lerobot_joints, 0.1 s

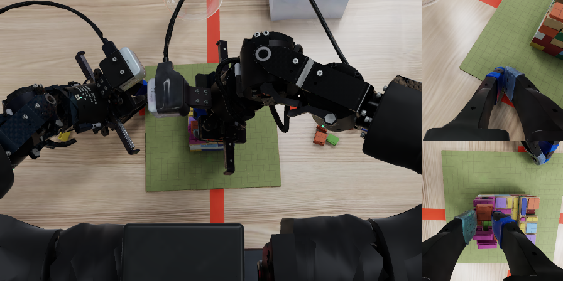R joints 41 24 -74 85 37 32 -54, 238 17 86, 0 39 -92, 100 2 1, 14. L joints -32 -30 70 42 -24 -30 -19, 314 87 19, 38 -70 -61, -88 -48 0, 0. Camera -15 -2 849, 29 1 -96, -3 -100 -1
{"right_j1.pos": 40.7, "right_j2.pos": 24.5, "right_j3.pos": -74.0, "right_j4.pos": 84.9, "right_j5.pos": 37.2, "right_j6.pos": 31.8, "right_j7.pos": -53.9, "right_grip.pos": 15, "left_j1.pos": -31.6, "left_j2.pos": -30.3, "left_j3.pos": 70.0, "left_j4.pos": 42.0, "left_j5.pos": -24.2, "left_j6.pos": -30.3, "left_j7.pos": -19.2, "left_grip.pos": 0}

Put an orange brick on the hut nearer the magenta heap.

{"right_j1.pos": 39.8, "right_j2.pos": 24.0, "right_j3.pos": -73.1, "right_j4.pos": 84.0, "right_j5.pos": 36.9, "right_j6.pos": 32.7, "right_j7.pos": -53.2, "right_grip.pos": 0, "left_j1.pos": -31.6, "left_j2.pos": -30.3, "left_j3.pos": 70.0, "left_j4.pos": 42.0, "left_j5.pos": -24.2, "left_j6.pos": -30.3, "left_j7.pos": -19.2, "left_grip.pos": 0}
